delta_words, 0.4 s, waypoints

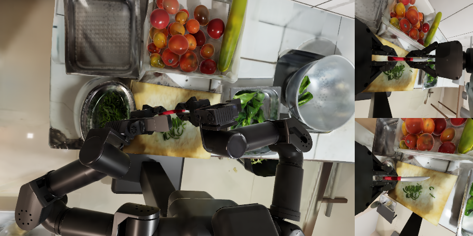R 235 864 -79, -27 96 -5, 17 0 -99, 15. L 171 875 -90, 64 76 10, 16 0 -99, 16. Camera 1195, 25 96 -12, 97 -25 0

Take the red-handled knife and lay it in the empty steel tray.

R right 0 open 39 L right 0 tipaway 0 close 16
